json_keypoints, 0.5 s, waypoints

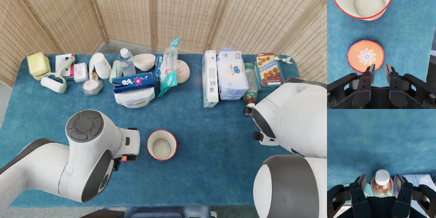R 563 -387 49, 63 0 -78, -2 100 -1, 55. L 313 148 145, -1 -1 -100, -100 -9 1, 21. Camera 222 1 828, 37 1 -93, 8 -100 2
{"right": {"points": [487.6, -387.3, 142.5, 563.9, -424.7, 49.9, 562.7, -349.9, 48.9]}, "left": {"points": [314.1, 148.9, 265.1, 292.5, 146.3, 145.3, 333.7, 150.2, 144.9]}}

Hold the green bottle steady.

{"right": {"points": [499.7, -384.3, 128.6, 577.9, -420.2, 36.9, 576.3, -345.3, 36.8]}, "left": {"points": [314.1, 148.4, 265.1, 292.5, 146.4, 145.2, 333.6, 150.1, 144.9]}}
